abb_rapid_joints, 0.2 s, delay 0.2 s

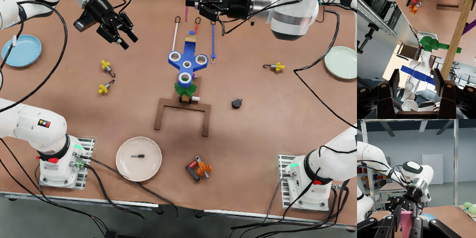R joints 41 -17 6 -127 114 137 -115, 350 28 570, 8 100 -2, 99 -8 -9, 22. L joints -8 -17 -3 -132 -55 83 -83, 292 221 427, -51 -71 -48, 86 -35 -38, 56. Camera -283 21 1153, 39 2 -92, 8 -100 1
T_ROB_R: MoveAbsJ [41.3,-16.7,6.3,-127.5,113.8,136.9,-115.4], vmax, fine, tool0;
T_ROB_R: g_MoveTo 21.8;
T_ROB_L: MoveAbsJ [-8.4,-17.0,-2.7,-131.8,-55.1,82.9,-82.5], vmax, fine, tool0;
T_ROB_L: g_MoveTo 56.4;

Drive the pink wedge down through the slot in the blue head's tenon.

T_ROB_R: MoveAbsJ [41.1,-18.3,5.7,-131.6,112.8,135.1,-117.1], vmax, fine, tool0;
T_ROB_R: g_MoveTo 0.0;
T_ROB_L: g_MoveTo 56.2;
